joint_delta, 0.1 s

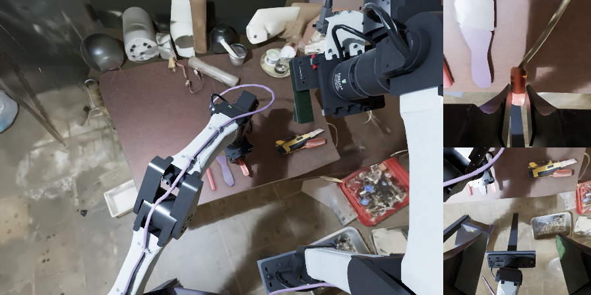R joints -12 87 111 -87 -5 -9, 279 -268 406, 47 0 -88, -3 -100 -1, 87. L joints -44 150 125 -59 2 -56, 335 -154 58, 5 -10 -99, 20 -97 11, 18. Camera 93 -34 800, 37 -9 -93, -25 -97 0

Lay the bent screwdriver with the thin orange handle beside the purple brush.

R500500500500500500501 L495533493532507484482
